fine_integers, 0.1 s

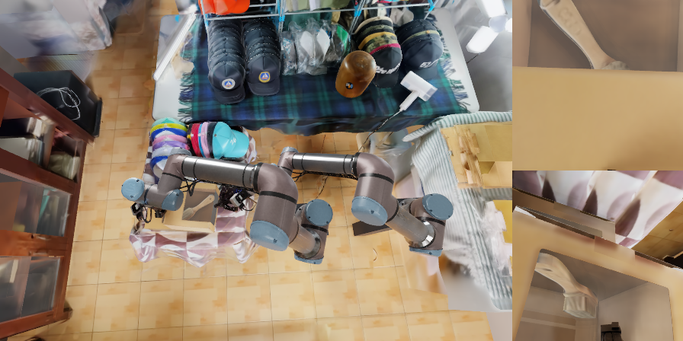R 60 681 238, -32 82 -47, -93 -37 -1, 0. L 67 899 248, -1 -7 -100, -100 9 0, 0. Camera -180 516 1456, 31 -1 -95, -5 -100 0
6015,68058,23841,-18880,12823,11332,0,6742,89945,24824,20801,-22858,672,0

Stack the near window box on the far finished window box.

6020,68824,23952,-18718,12979,11140,42,6775,90571,24624,20762,-22825,720,0
